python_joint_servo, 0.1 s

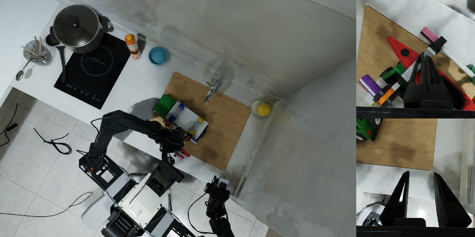R joints 50 59 -40 -1 -34 2, 297 -202 202, 67 25 -70, 34 -94 -1, 30. L joints -54 95 -79 32 4 98, 268 33 147, 1 -50 -87, -60 69 -40, 0. Camera 237 8 1458, 12 10 -99, 65 -76 1
right.servo_j([0.871, 1.021, -0.690, -0.019, -0.588, 0.031])
right.gripper.move(0.030)
left.servo_j([-0.947, 1.664, -1.387, 0.566, 0.076, 1.711])
left.gripper.move(0.000)

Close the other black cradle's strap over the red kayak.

right.gripper.move(0.031)
left.servo_j([-0.933, 1.671, -1.368, 0.539, 0.070, 1.731])
